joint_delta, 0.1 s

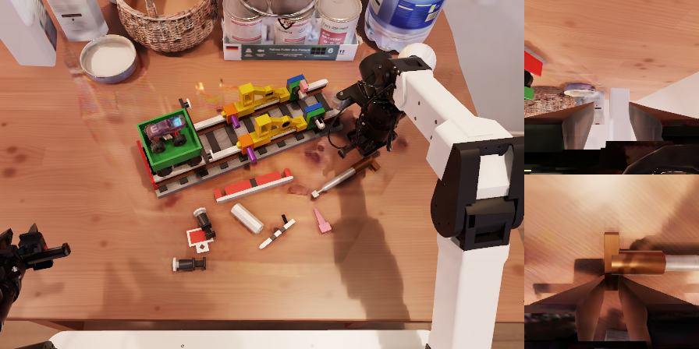R joints 7 133 109 -65 2 -26, 442 -230 19, 1 -1 -100, -57 82 -1, 12. L joints 13 23 26 -39 1 -1, 205 349 150, 79 20 -58, -25 97 0, 34. Camera 3 -4 784, 45 -2 -90, 2 -100 3

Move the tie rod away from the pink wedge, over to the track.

R500500500500500499488 L500500500500500500499
